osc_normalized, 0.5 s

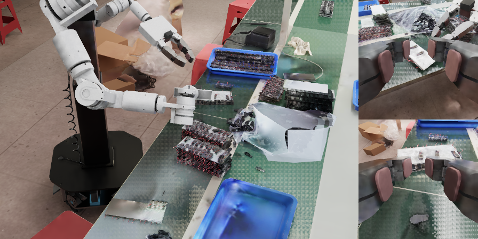R 525 -325 75, 27 79 -55, 94 -33 -2, 35. L 491 -157 171, 58 -67 -46, -77 -64 -4, 48. Base. Camera 200 -2036 1131, 11 82 -56, 99 -13 0

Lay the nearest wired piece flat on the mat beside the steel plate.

[0.046, 0.150, -0.028, 0.203, -0.068, -0.089, 0.21, 0.000, 0.000, 0.000, 0.000, 0.000, 0.000, 0.09, 0.000, 0.000, 0.000]
